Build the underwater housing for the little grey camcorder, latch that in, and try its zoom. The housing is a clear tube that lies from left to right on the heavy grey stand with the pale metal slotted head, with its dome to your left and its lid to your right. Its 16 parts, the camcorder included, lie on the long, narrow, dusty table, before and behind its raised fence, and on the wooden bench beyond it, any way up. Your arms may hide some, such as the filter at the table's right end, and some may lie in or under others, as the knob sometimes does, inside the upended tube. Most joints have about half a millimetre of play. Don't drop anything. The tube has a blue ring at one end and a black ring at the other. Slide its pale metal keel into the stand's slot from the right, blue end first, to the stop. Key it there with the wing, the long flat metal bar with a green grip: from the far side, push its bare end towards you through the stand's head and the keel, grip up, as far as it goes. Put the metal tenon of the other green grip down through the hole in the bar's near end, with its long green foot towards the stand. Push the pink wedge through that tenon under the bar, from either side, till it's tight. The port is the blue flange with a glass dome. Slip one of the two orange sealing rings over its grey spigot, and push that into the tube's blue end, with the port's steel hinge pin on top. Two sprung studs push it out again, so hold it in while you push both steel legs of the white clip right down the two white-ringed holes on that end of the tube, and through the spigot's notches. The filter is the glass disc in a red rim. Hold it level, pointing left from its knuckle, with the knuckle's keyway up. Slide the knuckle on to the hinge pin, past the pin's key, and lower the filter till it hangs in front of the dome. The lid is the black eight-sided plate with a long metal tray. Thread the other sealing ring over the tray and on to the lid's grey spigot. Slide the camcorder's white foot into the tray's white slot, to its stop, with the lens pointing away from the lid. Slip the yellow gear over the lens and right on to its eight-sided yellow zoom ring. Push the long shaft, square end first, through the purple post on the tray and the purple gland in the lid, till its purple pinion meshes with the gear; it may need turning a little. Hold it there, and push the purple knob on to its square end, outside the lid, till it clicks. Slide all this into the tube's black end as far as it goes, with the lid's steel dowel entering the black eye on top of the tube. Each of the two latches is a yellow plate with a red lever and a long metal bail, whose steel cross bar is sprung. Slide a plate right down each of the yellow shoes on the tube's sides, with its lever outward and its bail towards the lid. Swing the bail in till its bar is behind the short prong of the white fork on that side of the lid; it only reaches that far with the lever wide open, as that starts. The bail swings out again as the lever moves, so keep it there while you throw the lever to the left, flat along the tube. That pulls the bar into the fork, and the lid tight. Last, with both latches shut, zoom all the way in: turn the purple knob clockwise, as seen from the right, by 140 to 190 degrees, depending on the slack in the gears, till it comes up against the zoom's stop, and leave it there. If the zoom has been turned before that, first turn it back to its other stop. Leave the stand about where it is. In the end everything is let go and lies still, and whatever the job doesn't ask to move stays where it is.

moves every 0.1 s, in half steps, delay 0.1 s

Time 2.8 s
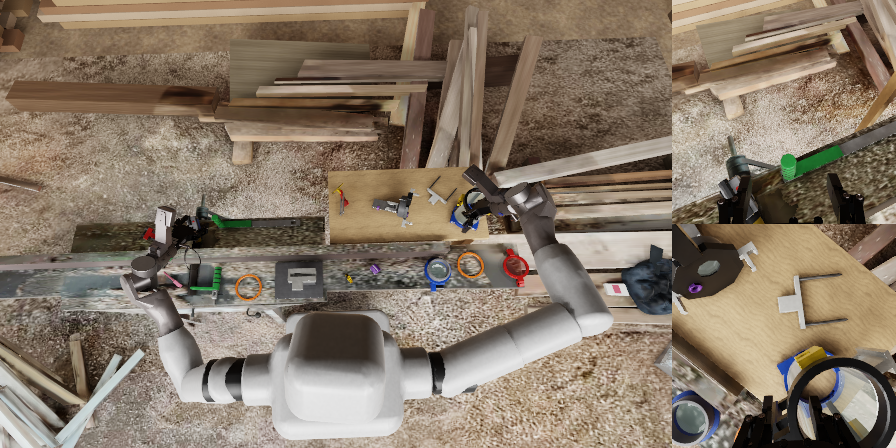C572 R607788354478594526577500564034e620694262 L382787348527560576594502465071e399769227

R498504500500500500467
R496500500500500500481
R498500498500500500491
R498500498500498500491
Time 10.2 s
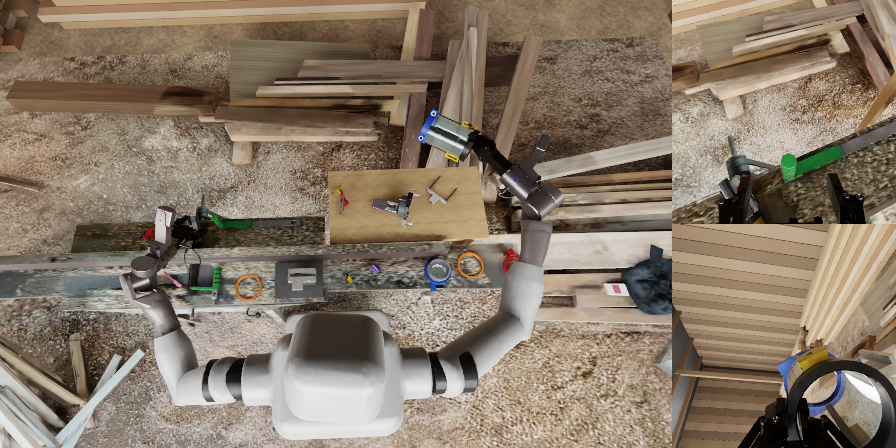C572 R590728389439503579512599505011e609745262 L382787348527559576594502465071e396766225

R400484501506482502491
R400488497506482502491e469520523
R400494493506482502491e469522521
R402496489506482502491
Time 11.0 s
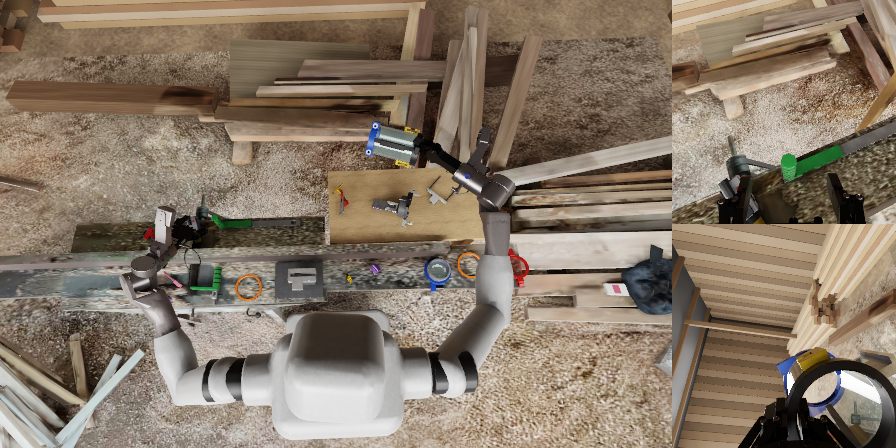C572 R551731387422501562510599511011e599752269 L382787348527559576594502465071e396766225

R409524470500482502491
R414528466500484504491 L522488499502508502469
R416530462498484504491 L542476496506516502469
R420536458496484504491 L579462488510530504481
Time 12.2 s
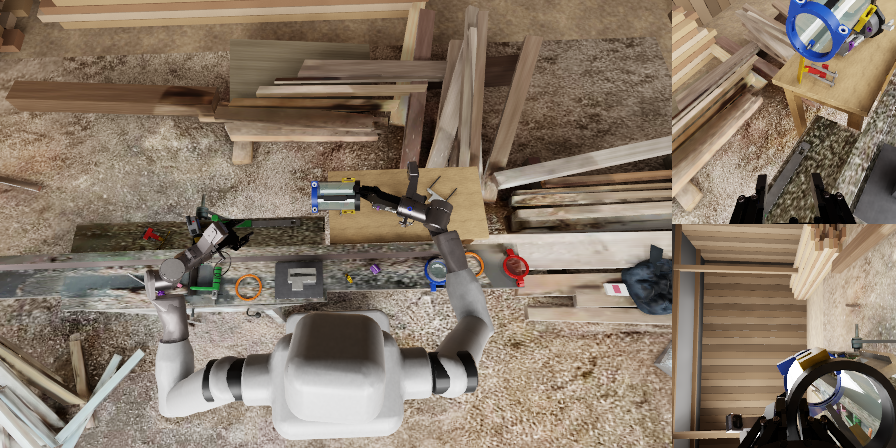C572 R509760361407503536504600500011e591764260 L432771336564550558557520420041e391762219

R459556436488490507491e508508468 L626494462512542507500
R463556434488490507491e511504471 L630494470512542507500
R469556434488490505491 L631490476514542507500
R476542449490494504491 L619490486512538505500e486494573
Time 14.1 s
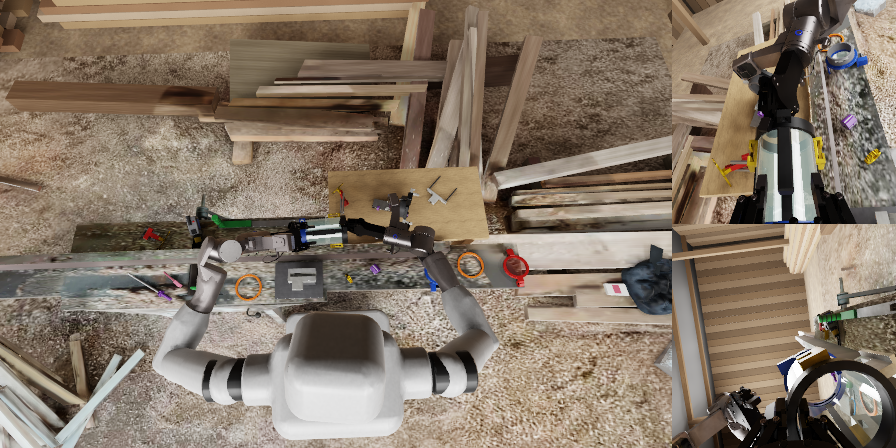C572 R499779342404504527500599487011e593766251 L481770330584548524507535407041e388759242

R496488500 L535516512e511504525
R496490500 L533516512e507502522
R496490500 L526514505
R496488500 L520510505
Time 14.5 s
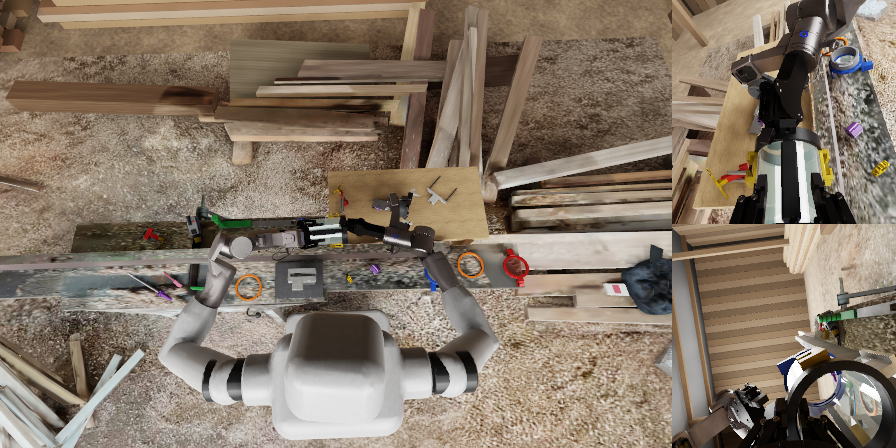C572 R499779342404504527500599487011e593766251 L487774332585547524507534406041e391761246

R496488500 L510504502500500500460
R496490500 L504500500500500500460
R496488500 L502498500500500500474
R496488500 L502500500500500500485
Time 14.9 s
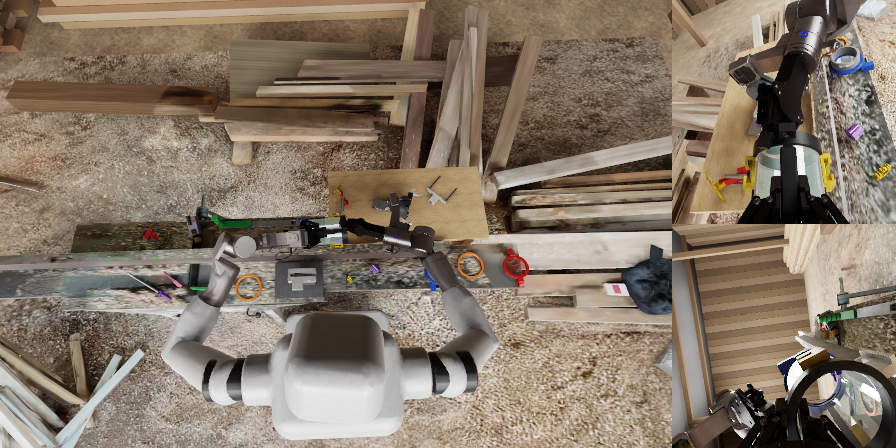C572 R499779342404504527500599487011e593766251 L489775332585548524507534406016e392761247

R496490500 L502500502500500500485
R496490500 L502498502500500500485
R496488500
R496488500
R496490500
R496490500
R496490498
R496490498
R496490498
R496490498
R496490498500500504528
R496490498500500504528
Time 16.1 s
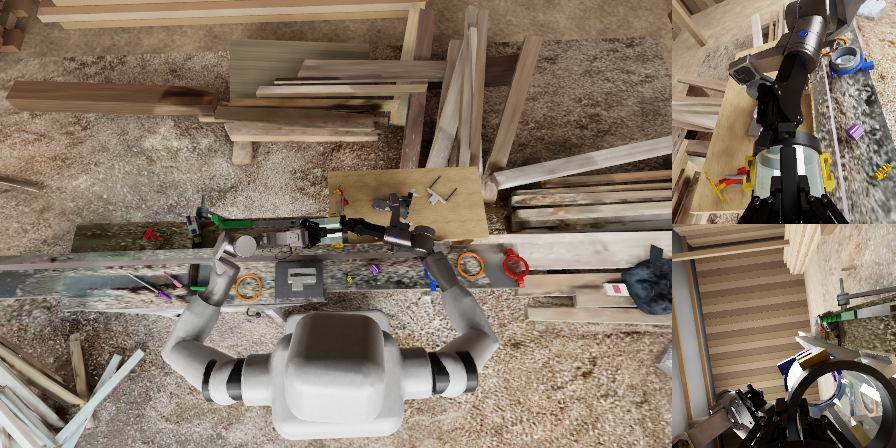C572 R499779343404503527500599487014e593766251 L489774333585548524507534406016e392761247

R496496498500500500521
R498506498500500498505
R500510498
R500510498
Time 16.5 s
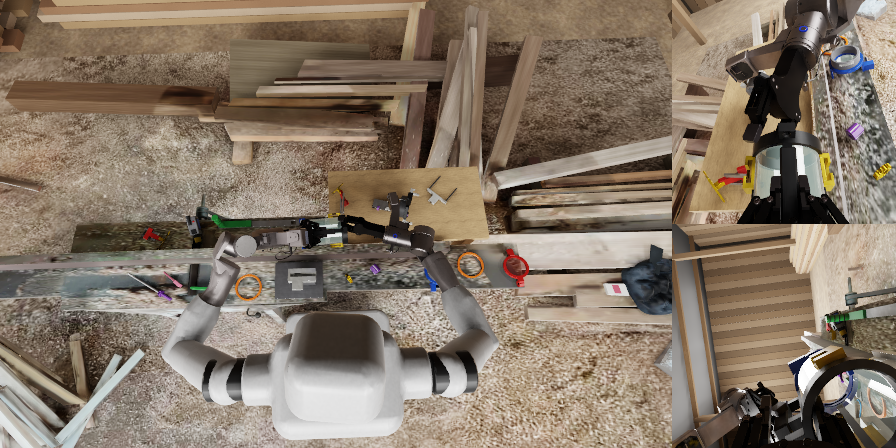C572 R498776342404501527498599488038e593766251 L489775333584548523507533406016e392761247

R500510500
R522510495
R545510490
R553512489
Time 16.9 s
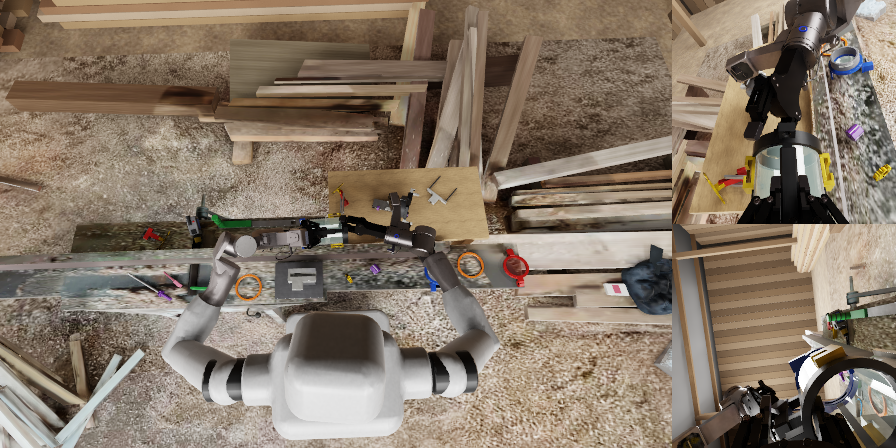C572 R501776342404500527497599488038e594765251 L489775332585548523507534406016e392761247

R547512486
R526514491e524482493
R510514496e516488501
R502514496
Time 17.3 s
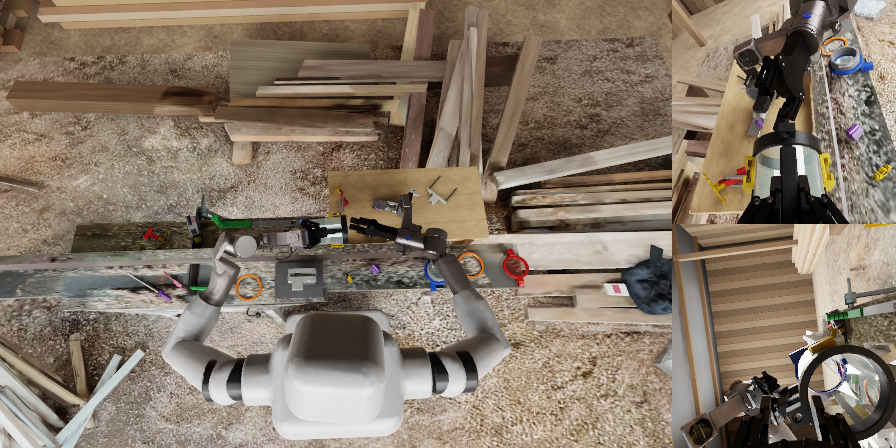C572 R508776340404500527497599488038e599763248 L489775332585548523507534406016e392761247

R502512500
R502512500
R502510500
R502512500
R502512500
R502512500
R502512500
R502512498
R502512498
R502510500
R502510500
R502510500
R502510498
R502510500
R500508500
R500508498
R502506500
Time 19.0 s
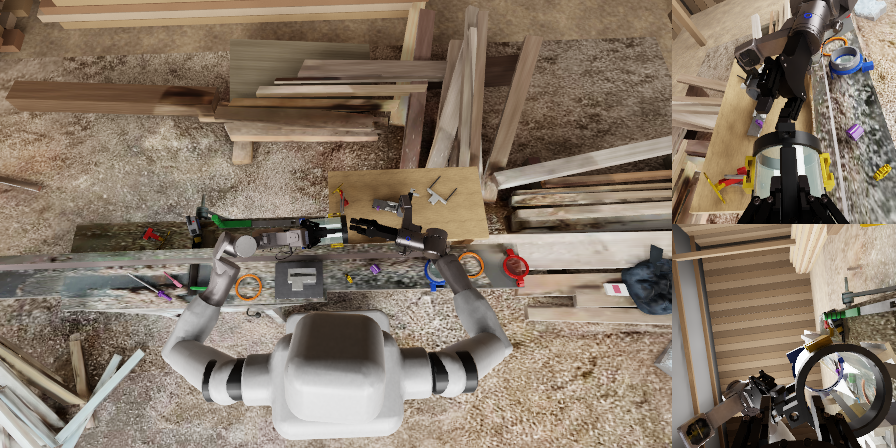C572 R508776340404501527498599488038e600762248 L489775333585548523507534406016e392761247

R502506500
R500506500
R500506500
R500506498
R502506498
R509516484500500496462
R515526471500500496462
R529546445500502496477
R538560426502504494500
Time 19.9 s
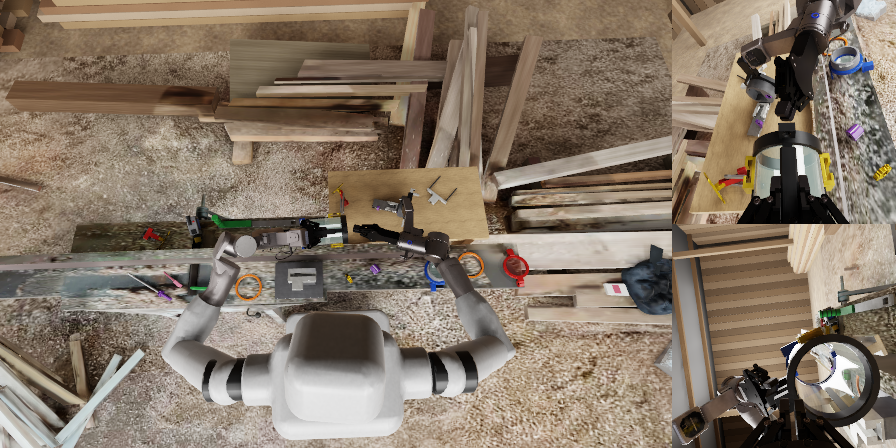C572 R510779336404502527499599489002e602761245 L489775333585548523507534406016e392761247

R542572412500502492500e541468432 L503488484494502500490
R545572406498502494500e539462436 L508474468488502499490
R545576404498502492500 L519476447482504499490
R545576404498502492500 L521486433478506499490
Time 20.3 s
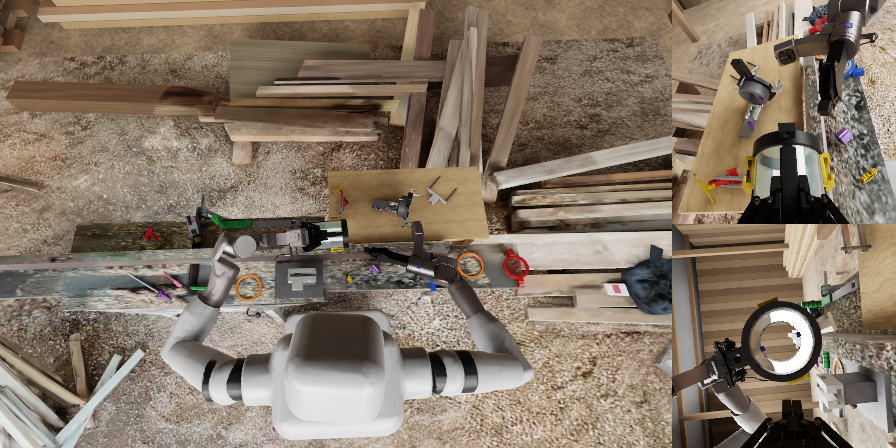C572 R519791320405504530502600492000e608756232 L490772328585549520507527404016e391761247

R540564418498500494500 L524514419474506499490e487492483
R533556430498500494500 L526534413470506499490e487494475
R526542451 L522538421472506501490
R520532463 L517528433478506499490
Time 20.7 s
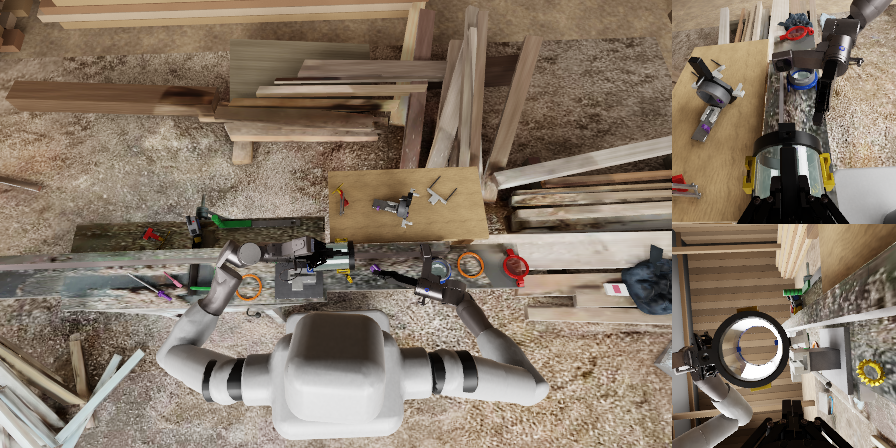C572 R526802305405507530505600493000e612750224 L494775313586551507504508400016e389760244

R491520488 L496514460488504499490
R464514504 L479506477494504500490
R439506517e464544496 L482500493
R427504522e454552500 L494500496
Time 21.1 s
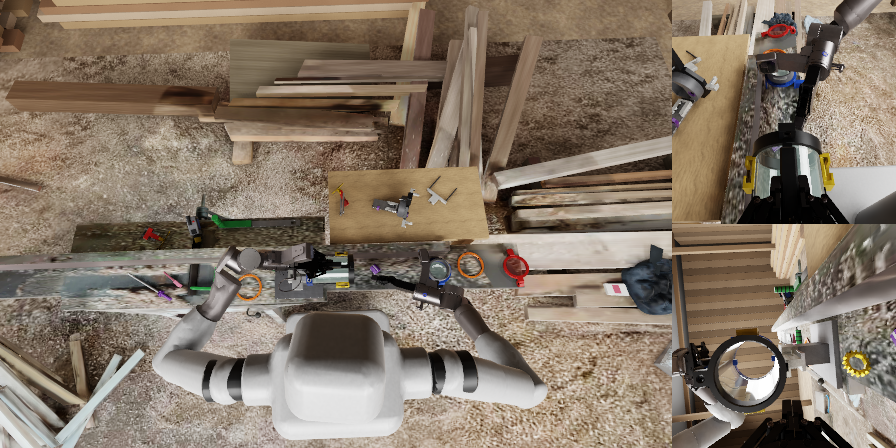C572 R523806303405509530507599492000e610752223 L493778307586552502502500400016e388759241

R437500521 L500500496e488486503
R453498516 L502500496e488486505
R478500507 L500502496
R492500502 L502500496
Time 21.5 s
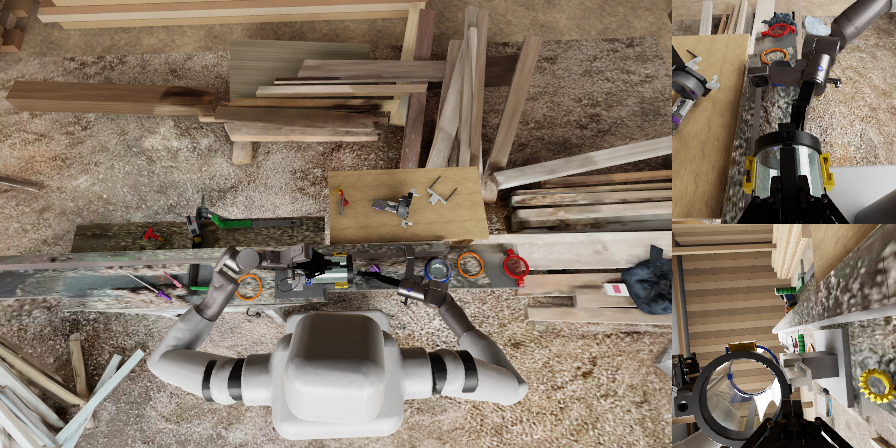C572 R512806307405508530506599492000e604759224 L493778307586552502502500400016e386757241

L502500496
L502500496
L502500496
L502500496
L502500494
L502500496
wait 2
R496500500
R494498500
R492496502
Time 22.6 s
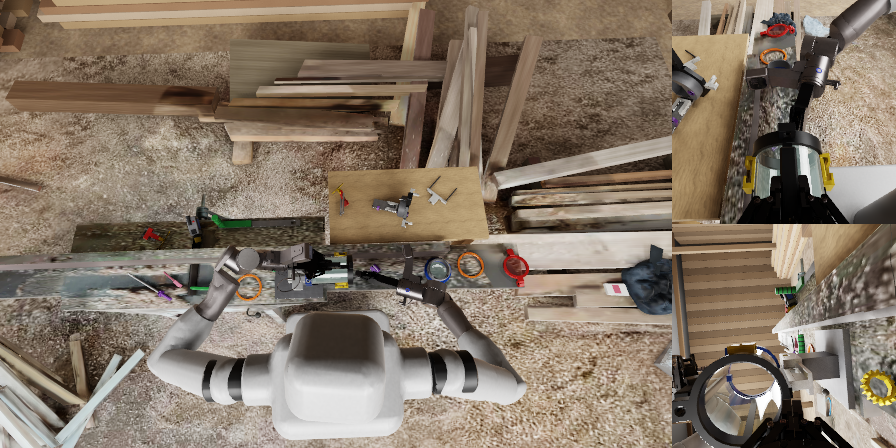C572 R511807307405509530507599492000e603760224 L493778306586551501501500400016e386757241

R490494502
R490494502502502500500 L498498498
R490494502 L496496500
R492496498 L496496500
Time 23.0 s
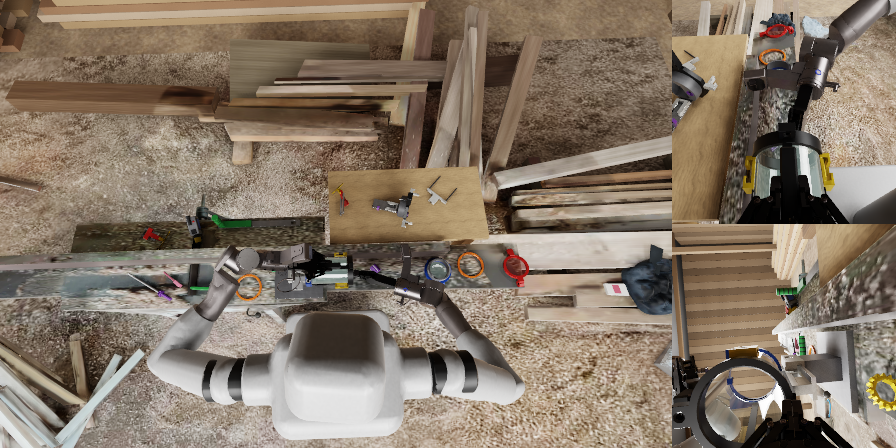C572 R509806307405509531507600493000e603761224 L493778306586551501501500400016e386757241

R492498500 L496496502
R494498500 L496496502e490488502
R494498500 L494498502e488486501
R492498500 L492500500
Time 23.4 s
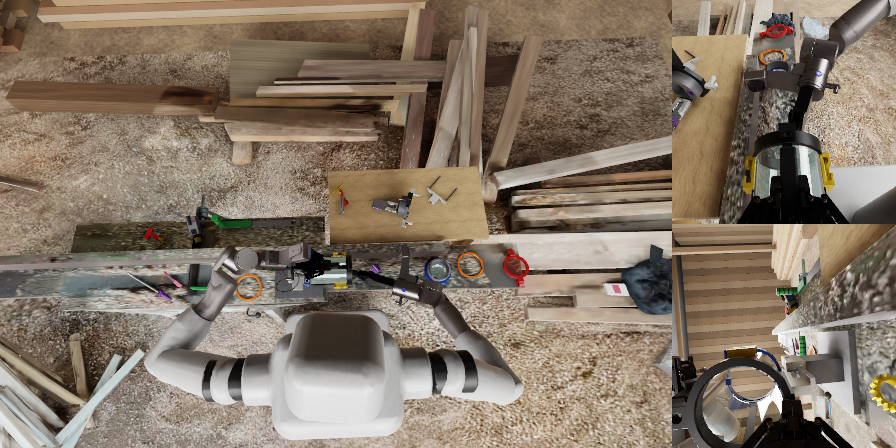C572 R508806307405509531507599493000e602761223 L492777306586551501501500400016e384756241

R490498500 L492500500
R490498500 L492500502
R490498500 L492498502
R490498500 L490498502
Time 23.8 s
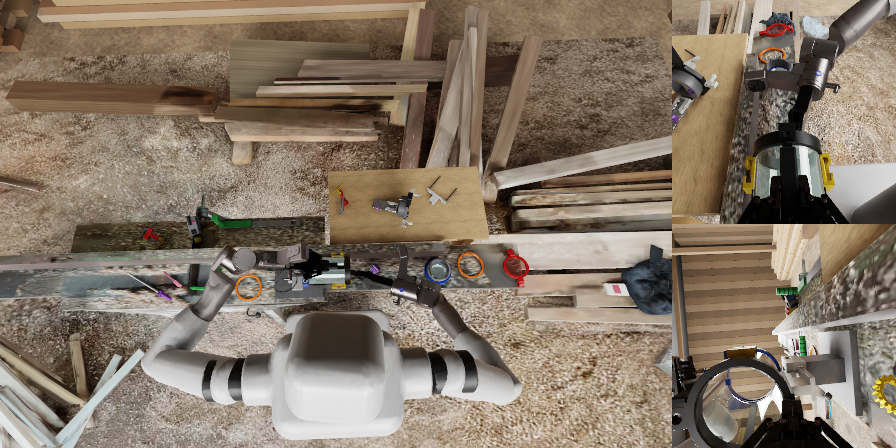C572 R506806307405509531507599493000e601762223 L490777306586551501501500400016e383754241

R490498500 L490500502
R490498500 L490500502
R490498500 L490500502
R490498500 L490500502
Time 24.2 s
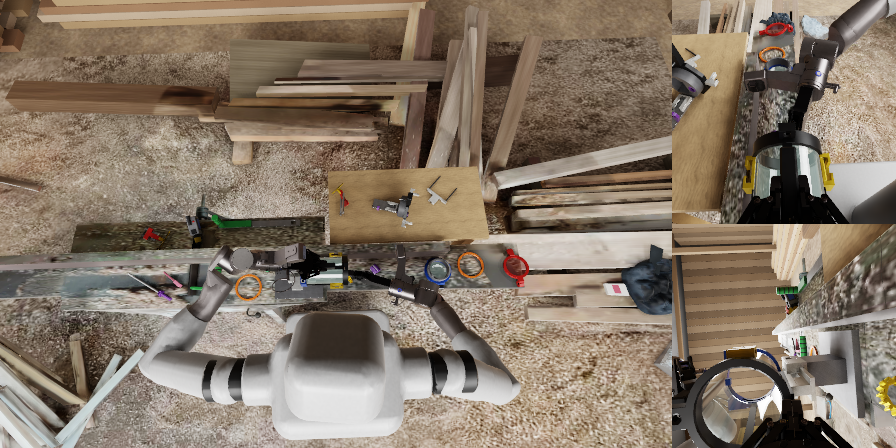C572 R505806307405509531507599493000e600762223 L489777306586551501501500400016e382753240

R488498499 L490500502e488484497
R488498499 L490500502e486484497
R490498498 L490500500
R490498500 L490500502
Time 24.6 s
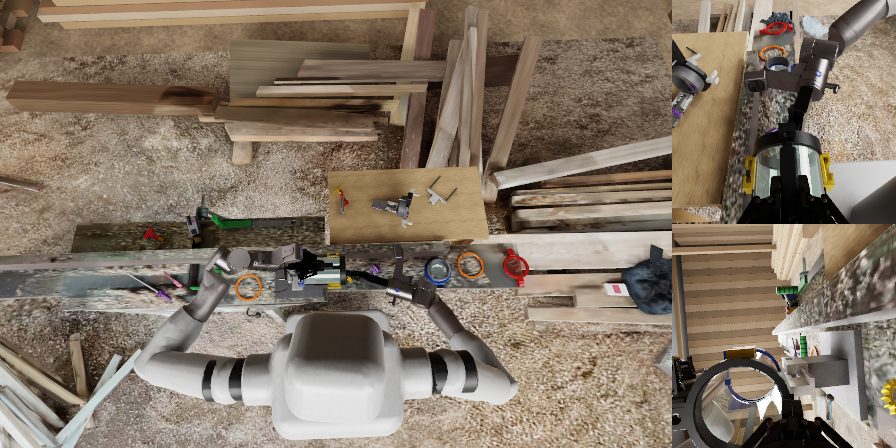C572 R503806307405509531507599493000e599763223 L487777306586551501501500400016e380751239

R490498500 L490500502
R490498500 L490500502
R492498500 L492500502
R492498500 L492500502
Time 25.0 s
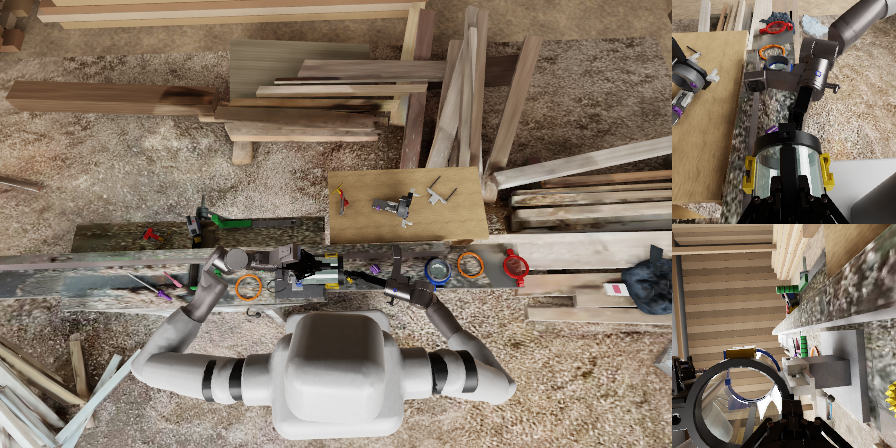C572 R501806307405509531507599493000e599764223 L485777306586551501501500400016e379750239

R490498500 L490500502
R490498500 L490498502
R490498500 L490500502
R490498500 L490500502
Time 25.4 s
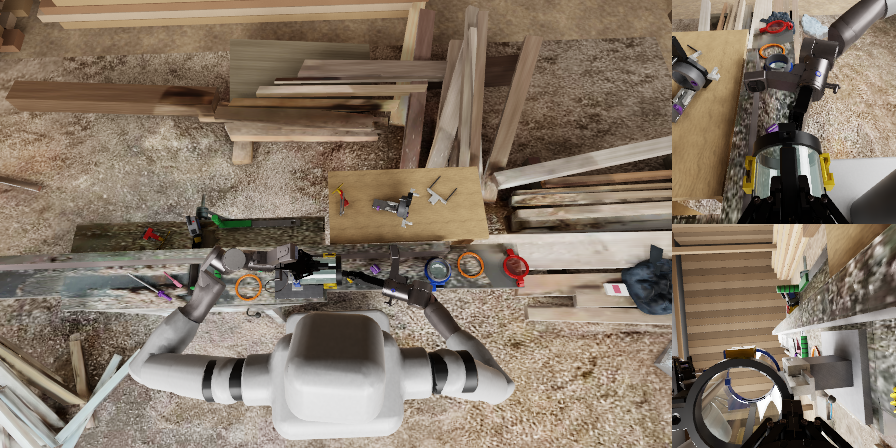C572 R499806307405509531507599493000e598765223 L484777306586551501501500400016e379749238

R488498499 L490500502
R488496499 L490500502e488484497
R490496500 L490500502e488482497
R490498500 L490500500
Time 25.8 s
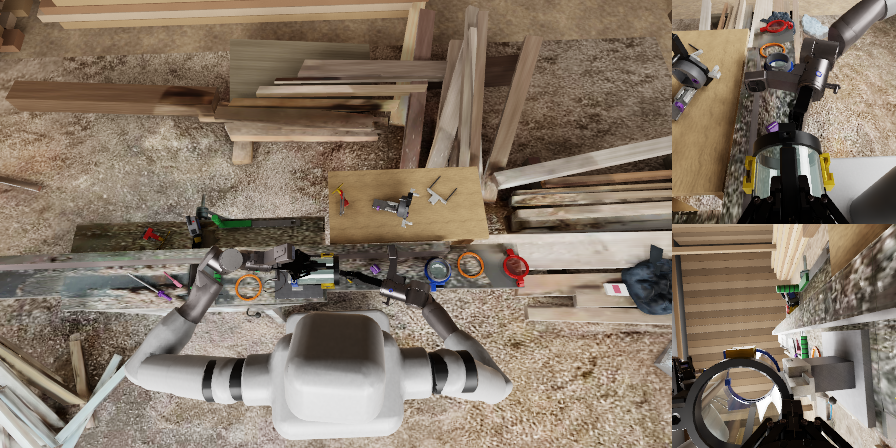C572 R498806307405509531507599493000e597765223 L482777306586551501501500400016e377747237

R490498500 L490500502
R490498500 L490500502
R490498500 L490500502
R488498499 L490500502
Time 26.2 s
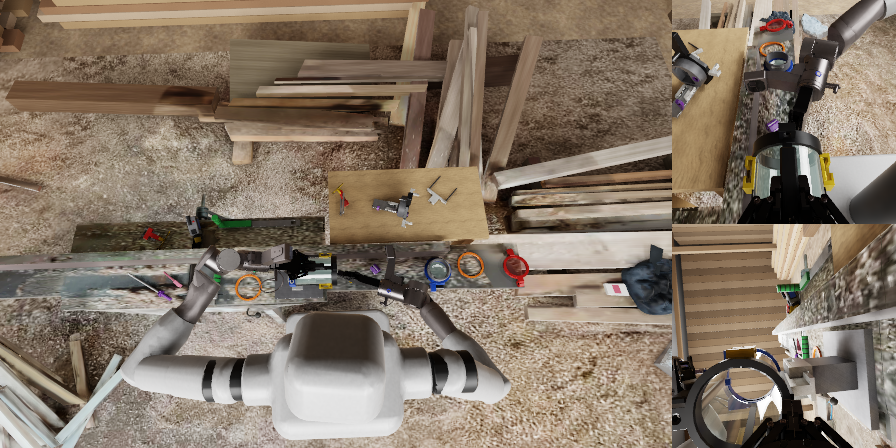C572 R496806307405509531507599493000e596766224 L480777306586551501501500400016e376745237

R492498500 L492498502
R492498500 L492500502
R492498500 L492500502
R490498500 L490500502
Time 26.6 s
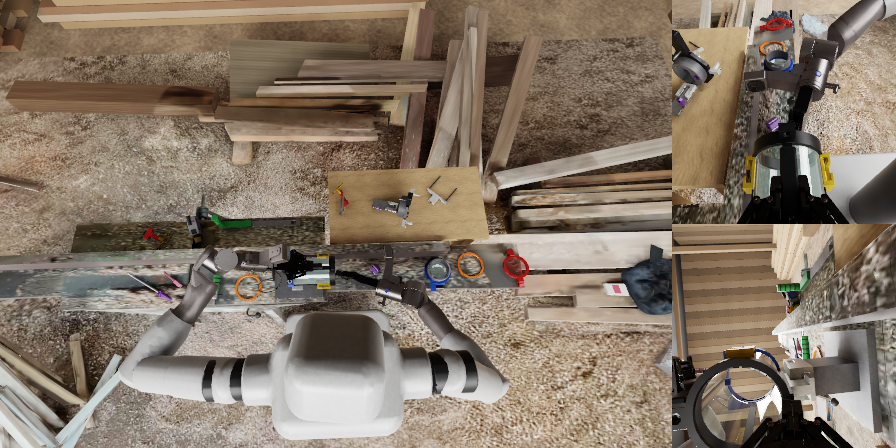C572 R494806307405509531507599493000e595767224 L478777306586551501501500400016e376744236

R488498499 L490500502
R488498499 L490500502
R490498500 L490500502e490482498
R490498498 L490500502e490480498
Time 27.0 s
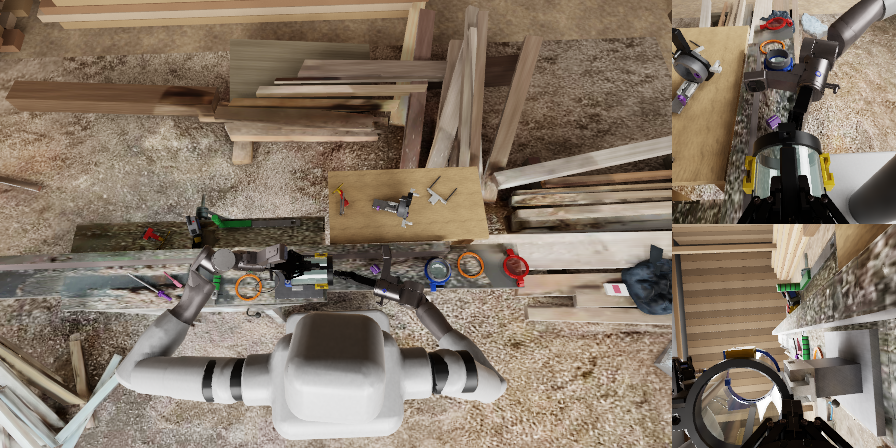C572 R493806307405509531507599493000e594767224 L477777306586551501501500400016e375743236

R488498497e486508493 L490500500
R488498499e486508493 L490500502
R490496500 L490500502
R490498498 L490500500
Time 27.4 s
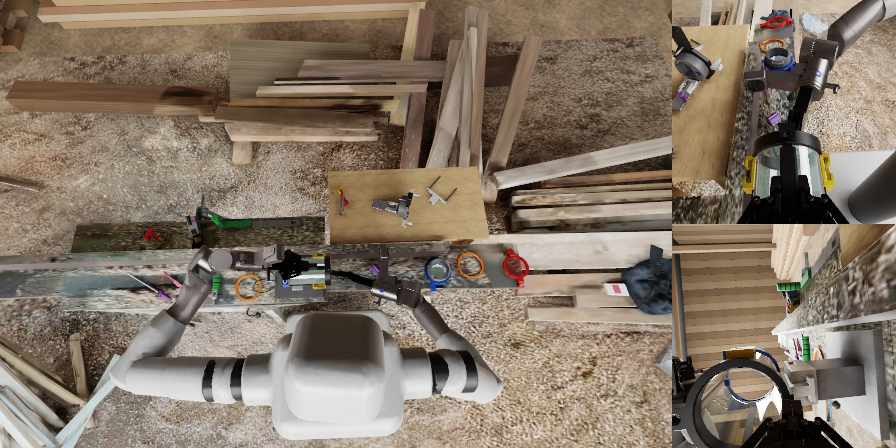C572 R491806307405509531507599493000e592768223 L475777306586551501501500400016e373740235

R490498498 L490500500
R490498498 L490500502
R492498500 L492500502
R492498500 L492500502
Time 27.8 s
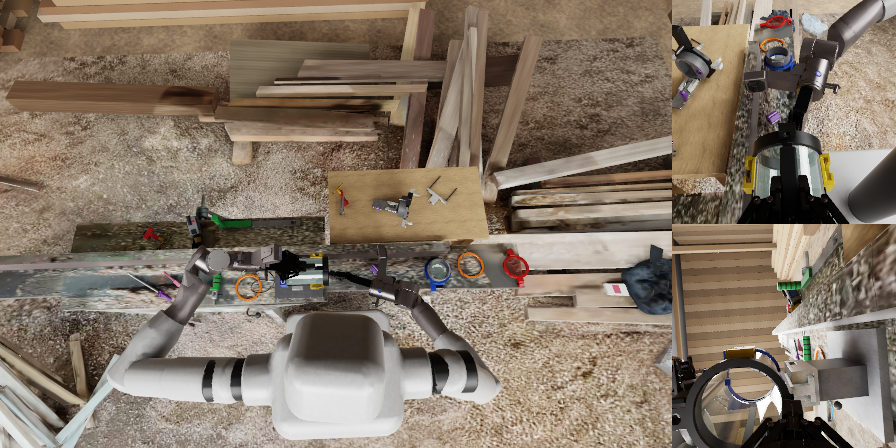C572 R489806307405509531507599493000e591769223 L473777306586551501501500400016e373739235

R490498500 L492500502
R490498500 L490500502
R492498500 L492500500
R492498500 L492500500
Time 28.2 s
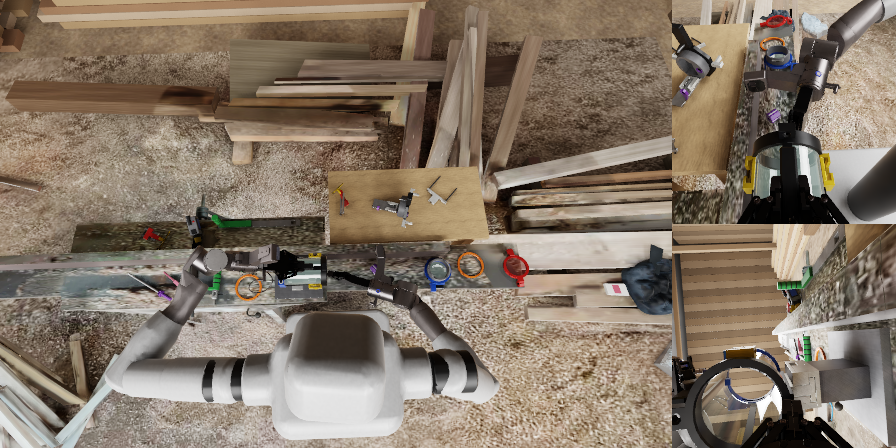C572 R488806307405509531507599493000e590769223 L472777306586551501501500400016e372737234

R490498500 L492500502
R492498500 L494500502e494484502
R492498498 L492500502e492482500
R490498498 L492500500
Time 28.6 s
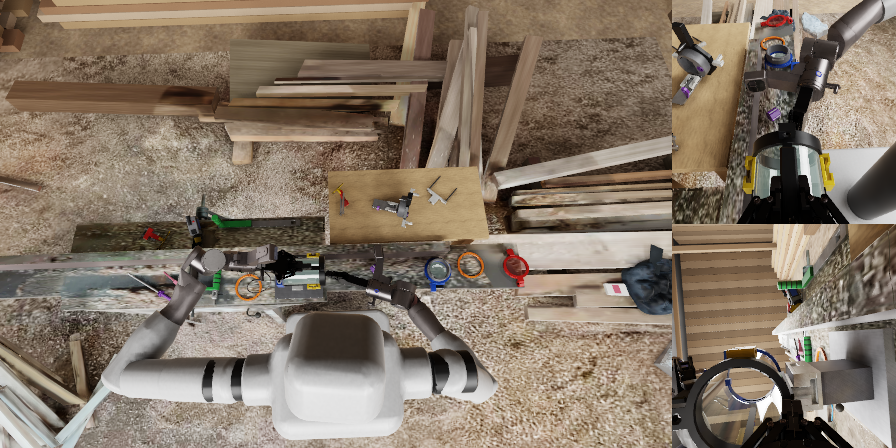C572 R486806307405509531507599493000e590770223 L470777306586551501501500400016e371736234

R494498500 L494500502
R500500500 L500500500
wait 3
L498500500500500500514
L498500500500500500514
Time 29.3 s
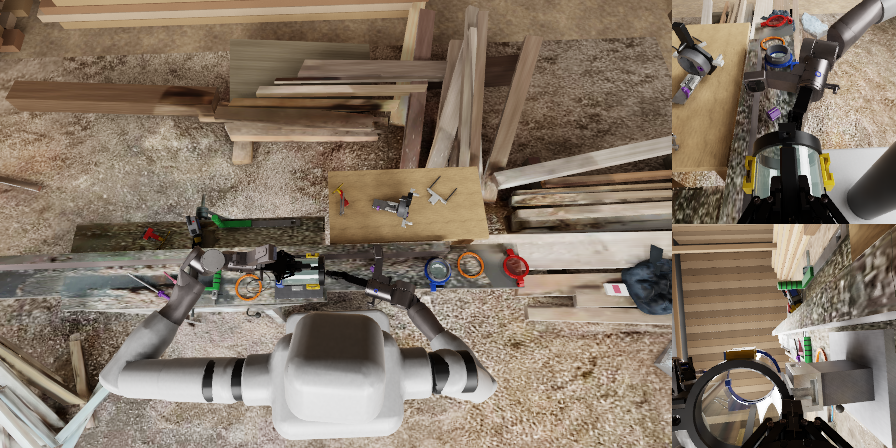C572 R486806307405509531507600493000e589770223 L470777306586551501501500400016e371735234

L498502500500500500511
L496506500
L496506500
L496506502
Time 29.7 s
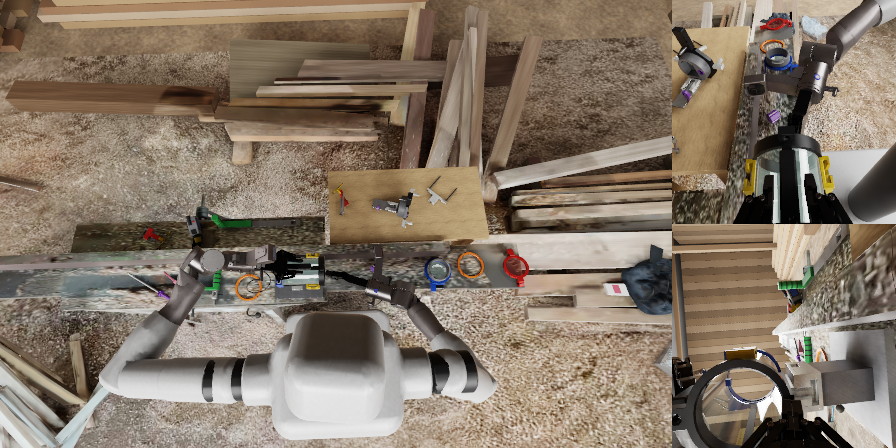C572 R486806307405509531507600493000e589770224 L470776305586550501501501400028e371734234

L496506502
L496506502
L498506500
L498506500
L498506500
L498506502
L498506502
L498504500
L498504500
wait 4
L478490501
L460478500
L440472507497502514500
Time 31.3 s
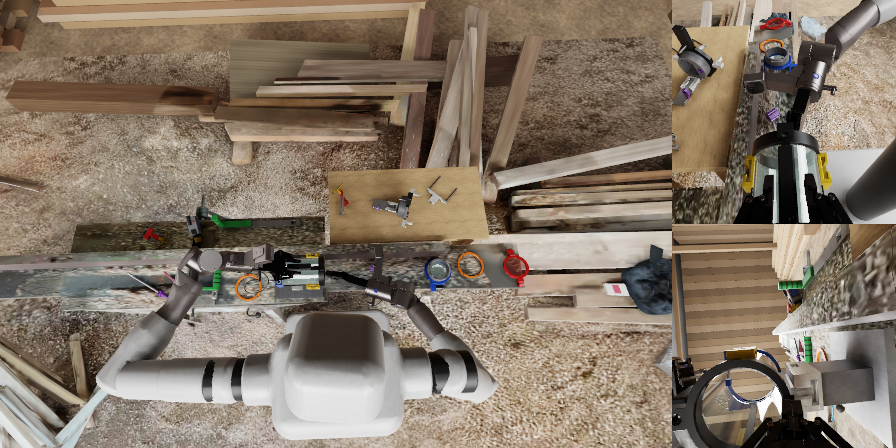C572 R486806307405509531507600493000e589770224 L468775305586550501501500400028e370732234

L428472509493506526500
L422484542495498528512
L421504570497490530512
L428528585499488526507
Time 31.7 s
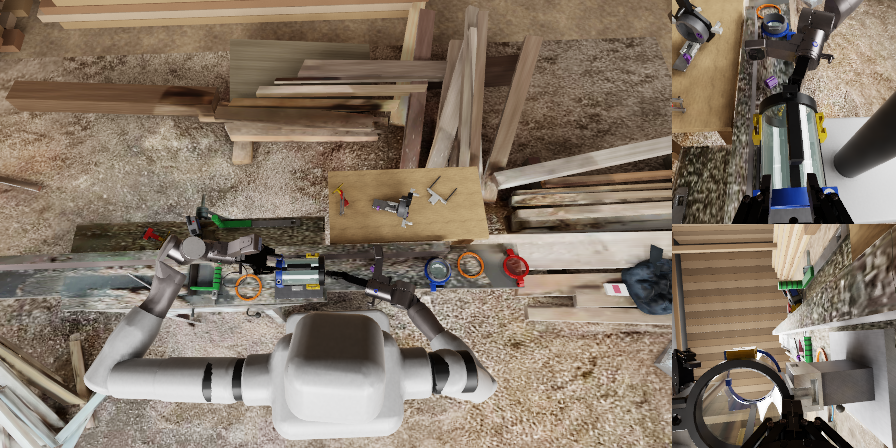C572 R486806307405509531507600493000e589770224 L452773310576565497501495400036e369726236

L433540593501488520500e513526553
L440558589499488520500e517522557
L440570587501492522500
L450576582499498524500
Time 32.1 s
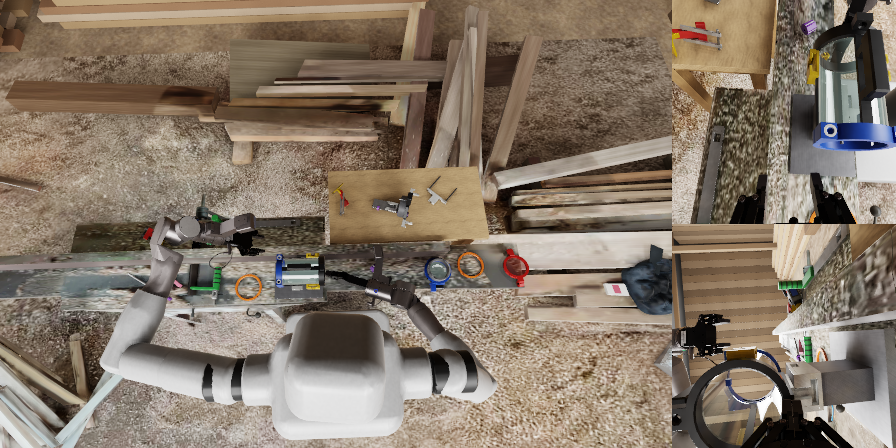C572 R486806307405509531507600493000e589770224 L437784328562578503510495401039e372732247

L450582578499500526500
L450582576499504530500
L444584571498508536500
L438580571498510542500
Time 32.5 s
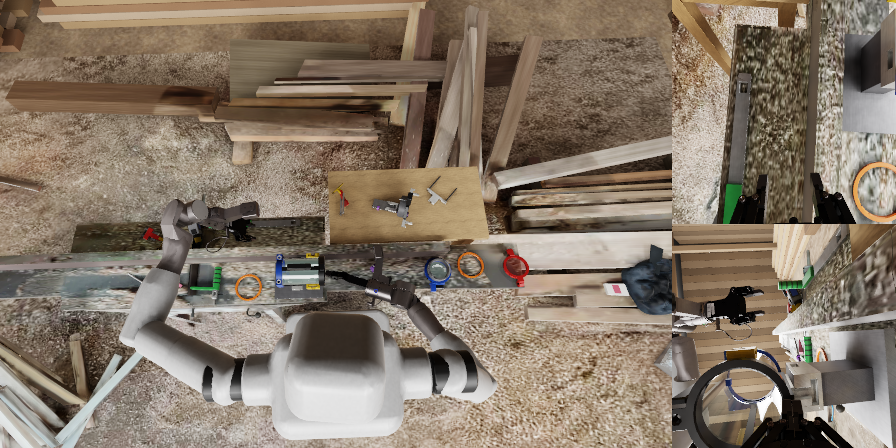C572 R486806307405509531507600493000e589770224 L425803343544590501510497401039e379736261

L434576571500510546500
L443566563500508542500
L453558554500508538500
L466544538501506530500e538484548
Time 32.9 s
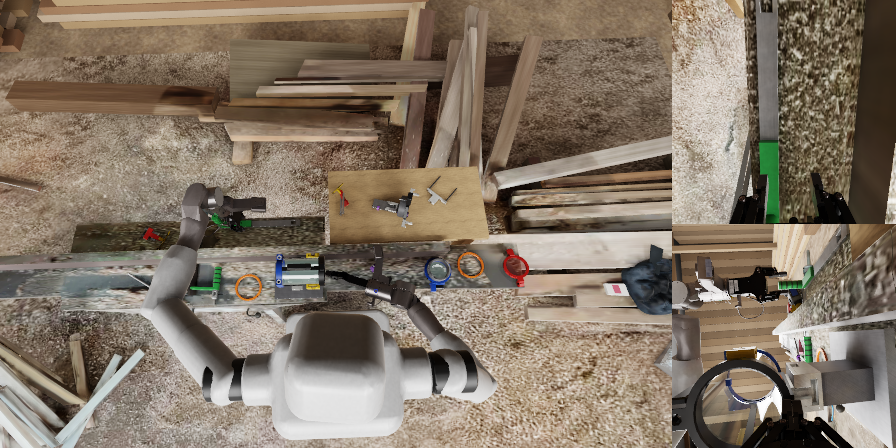C572 R486806307405509531507600493000e589770224 L411819356512599499504499400039e389736276

L481532525501502520500e526482535
L483514513501500512500
L496502504
hold
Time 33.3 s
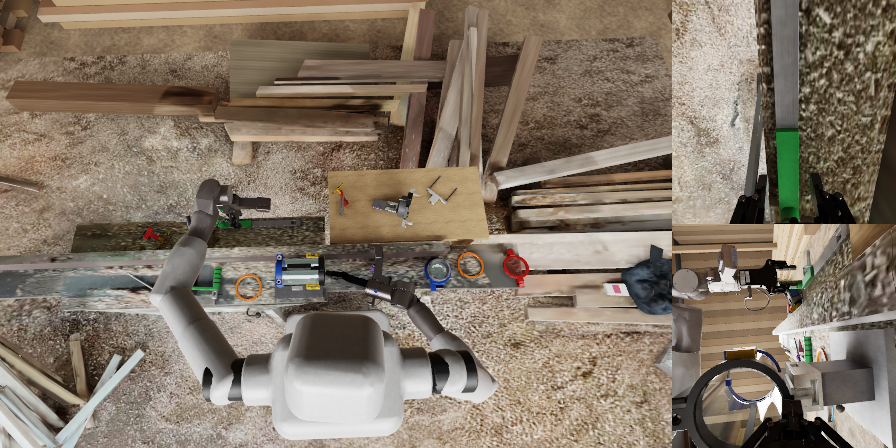C572 R486806307405509531507600493000e589770224 L407824361500600500502500400039e394734282

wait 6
L500516500498500502500
L500534500
L502546498
L498552496
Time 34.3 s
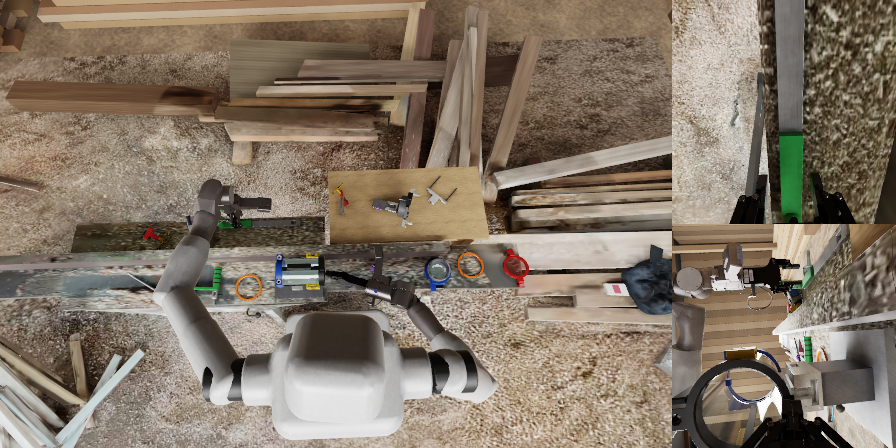C572 R486806307405509531507600493000e589770224 L407828361500600500502500400039e396736283

L498540496
L500528496
L502514498500502502461e504494506
L502506498500502502461e500490506
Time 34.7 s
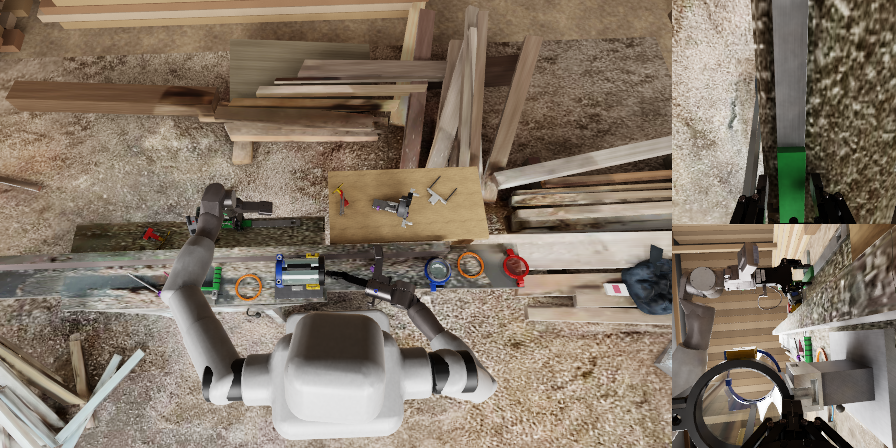C572 R486806307405509531507600493000e589770224 L407835361500600500502500400032e399738284

L496500500500502502475
L496498502500500500477
L496498502500500500477
L498498502500500500477
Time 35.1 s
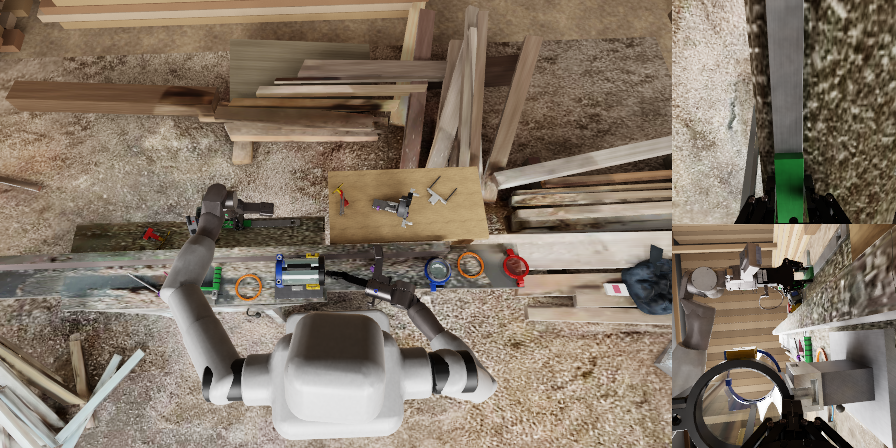C572 R486806307405509531507600493000e589770224 L407835361499600499502499400024e399737285

hold
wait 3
L502478500
L502456500
L506438508502504500490
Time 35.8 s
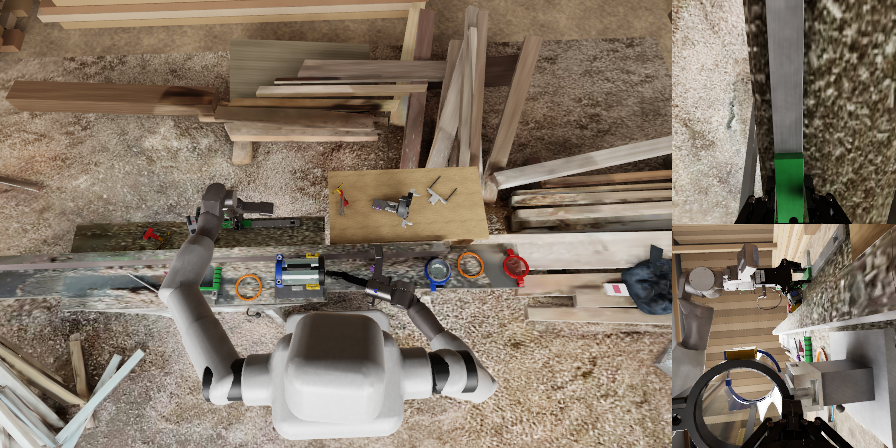C572 R486806307405509531507600493000e589770224 L407833360499600499501499400024e398736285

L513432513504510500490
L543436528508528498490
L564444539510542498490
L584440544510554498490e517460529
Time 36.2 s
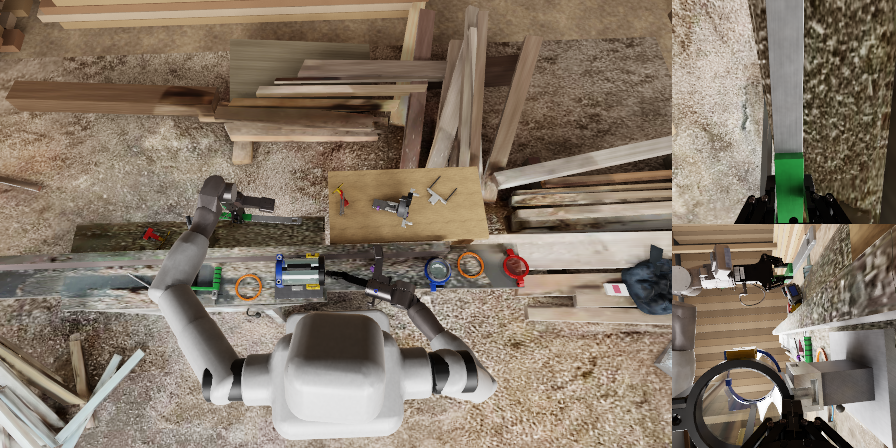C572 R486806307405509531507600493000e589770224 L412820364499600502487502401024e395730285

L594432547510564498490e524452533
L584426546510566500490
L580430542510564502490
L572440538508564504490
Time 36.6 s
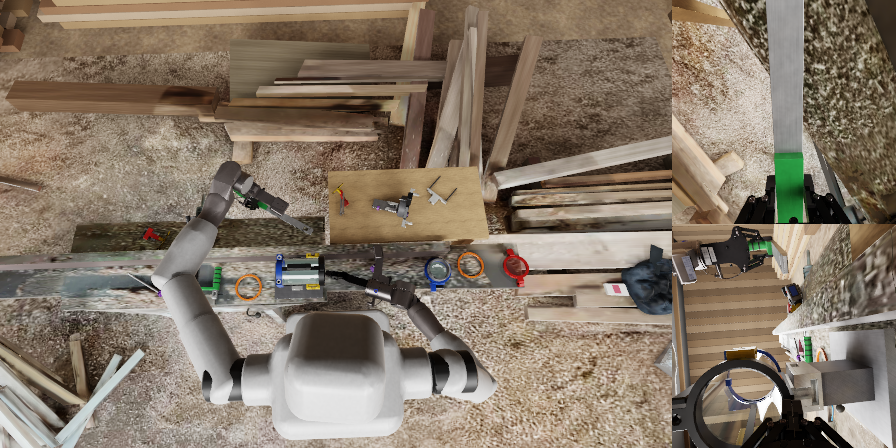C572 R486806307405509531507600493000e589770224 L430807372503600508444508417024e401723292

L570448533506566504490
L569468527504564506490
L569484519502562508490e570472533
L574516498496562508490e579486530
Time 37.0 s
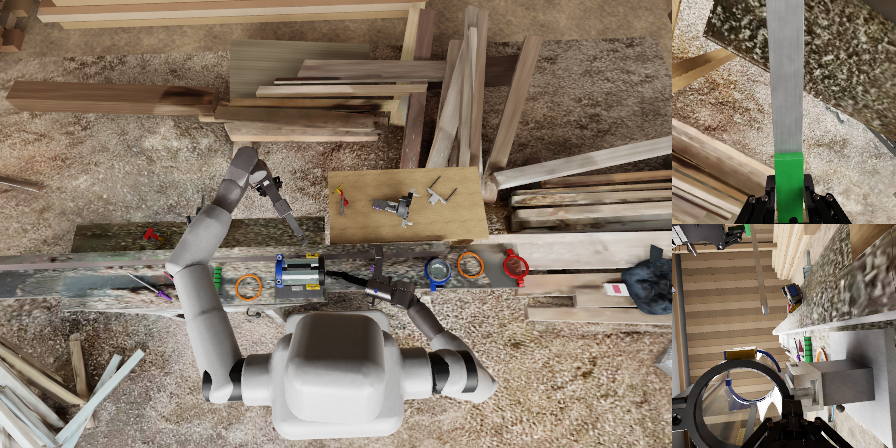C572 R486806307405509531507600493000e589770224 L445799378504599509412508454024e411719298

L571538485491562512490
L563556471490548508490
L558560465490534504490
L532542463492520504490
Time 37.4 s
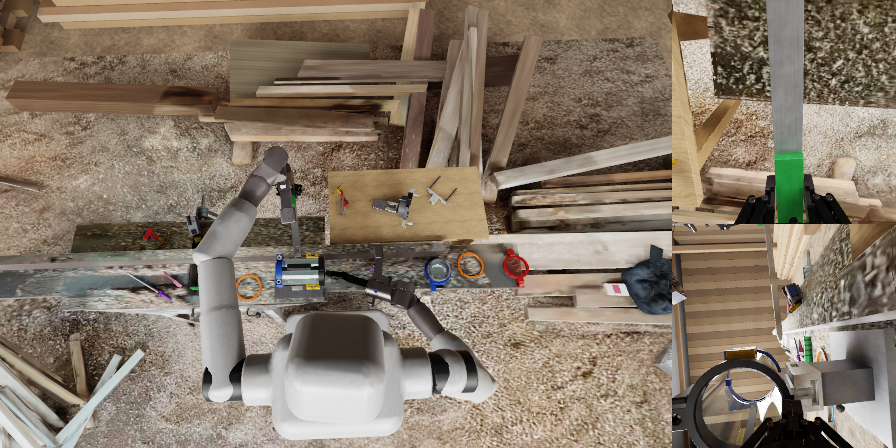C572 R486806307405509531507600493000e589770224 L459806374501600503400501492024e426719302

L520522467494510502490
L507510482
L498506494
hold
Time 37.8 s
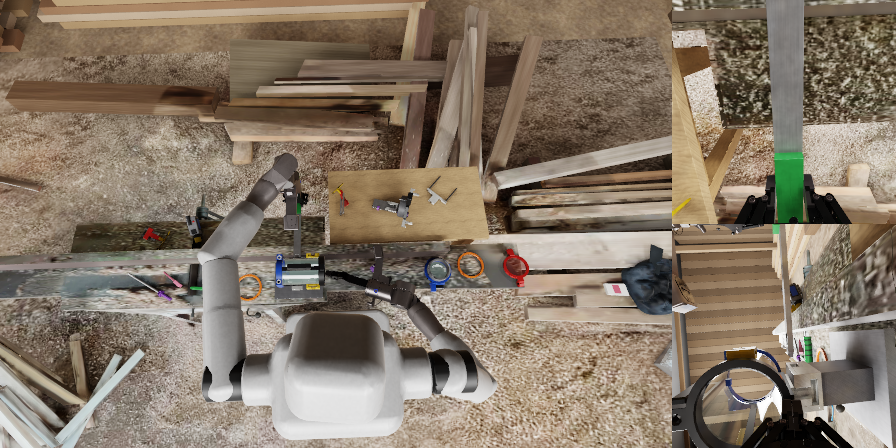C572 R486806307405509531507600493000e589770224 L462810369500600500400500499024e427721302

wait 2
L498502494
L499502488502498500490
L499502484
L500500490
